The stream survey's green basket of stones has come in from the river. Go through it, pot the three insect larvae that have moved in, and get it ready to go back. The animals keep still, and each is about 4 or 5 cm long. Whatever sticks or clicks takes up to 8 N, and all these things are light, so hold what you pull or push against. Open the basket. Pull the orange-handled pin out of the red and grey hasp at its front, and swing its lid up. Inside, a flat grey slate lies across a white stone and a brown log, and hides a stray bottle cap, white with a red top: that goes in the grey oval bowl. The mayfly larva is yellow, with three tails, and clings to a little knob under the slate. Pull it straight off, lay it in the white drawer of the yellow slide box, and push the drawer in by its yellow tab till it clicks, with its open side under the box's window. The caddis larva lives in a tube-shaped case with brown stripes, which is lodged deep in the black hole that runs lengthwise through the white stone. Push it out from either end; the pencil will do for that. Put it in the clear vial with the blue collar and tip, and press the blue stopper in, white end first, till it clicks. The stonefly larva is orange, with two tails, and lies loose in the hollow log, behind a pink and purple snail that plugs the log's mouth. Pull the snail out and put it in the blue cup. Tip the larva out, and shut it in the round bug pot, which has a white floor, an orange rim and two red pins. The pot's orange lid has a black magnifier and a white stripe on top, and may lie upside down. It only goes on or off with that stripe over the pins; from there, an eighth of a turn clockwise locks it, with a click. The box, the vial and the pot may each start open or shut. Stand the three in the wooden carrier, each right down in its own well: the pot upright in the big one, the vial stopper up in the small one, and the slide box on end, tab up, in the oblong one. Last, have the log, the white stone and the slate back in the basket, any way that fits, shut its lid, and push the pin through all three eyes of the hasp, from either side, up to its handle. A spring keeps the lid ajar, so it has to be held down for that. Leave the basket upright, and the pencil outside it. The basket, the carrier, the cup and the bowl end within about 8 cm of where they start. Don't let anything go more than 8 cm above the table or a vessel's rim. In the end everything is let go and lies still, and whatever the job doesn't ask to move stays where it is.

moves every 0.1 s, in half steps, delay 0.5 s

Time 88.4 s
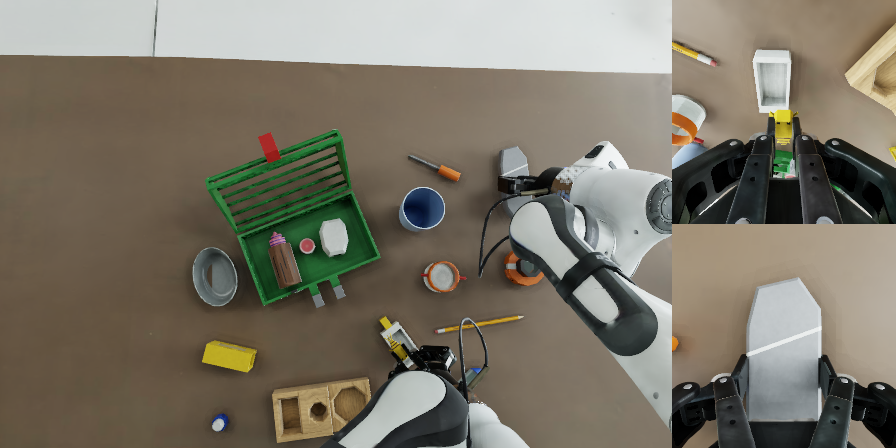C580 R598716307486593534599513506061e597596187 L534701224477591533420501440017e443598164

R504502502 L532522502
R504502502 L532522502
R504502502 L533518501
R503502501 L534514503
L534508503504502495490
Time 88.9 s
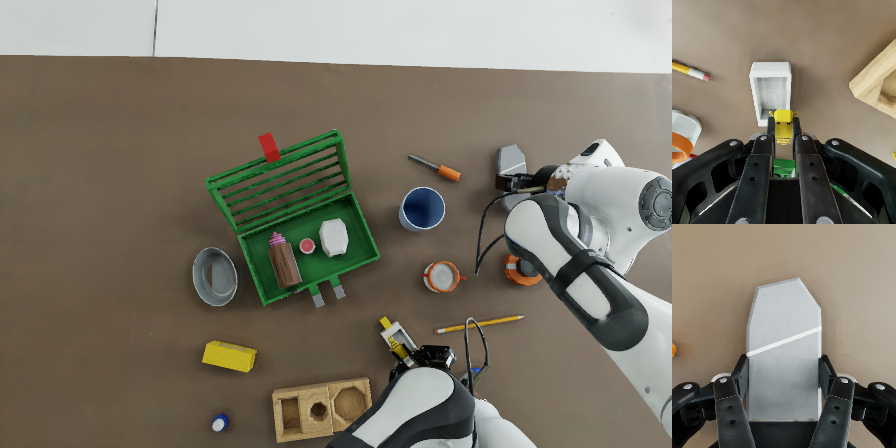C580 R597717309486593534599513506061e596597188 L535706223474591533419498441017e446601165

L534506503504502495490
L531506500
L528504500
L525504499
L521502499
